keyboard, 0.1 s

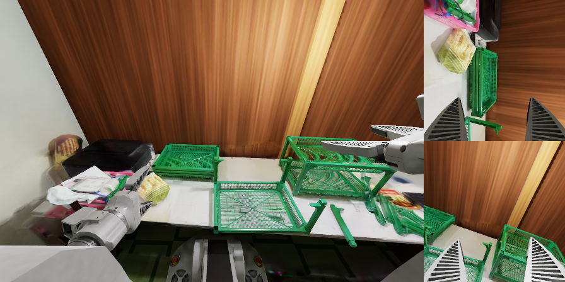R 362 181 333, 2 37 93, 95 -30 10, 119. L -219 380 355, 4 34 94, 0 -94 34, 119. Base. Camera 659, 0 50 87, 100 0 0

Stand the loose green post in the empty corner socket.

B 4 2 0.1
